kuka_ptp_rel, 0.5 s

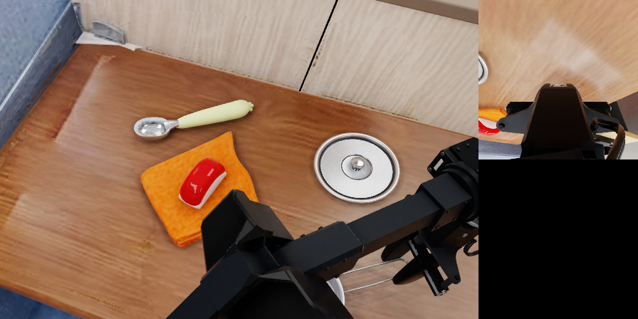R joints -38 53 -39 6 101 13, 326 -225 39, -28 34 -90, -78 -62 1, 21. Camera 10 -167 614, 54 21 -81, 36 -93 0

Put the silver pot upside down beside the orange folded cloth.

PTP_REL {A1 3.34, A2 -17.19, A3 14.82, A4 -4.72, A5 -10.06, A6 -11.04}
GRIP(0.0)
